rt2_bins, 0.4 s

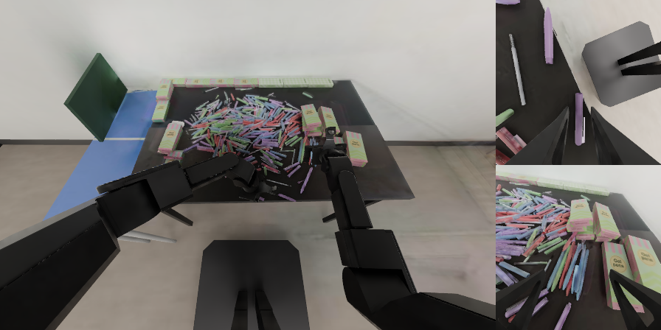R 600 -271 103, 82 -10 -56, -2 -99 14, 99. L 421 -17 20, -13 -32 -94, -93 38 0, 33. Base. Camera 217 25 626, 50 0 -87, 0 -100 0

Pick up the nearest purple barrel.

0 128 128 128 128 128 128 2 127 128 123 128 128 128 169 128 128 128
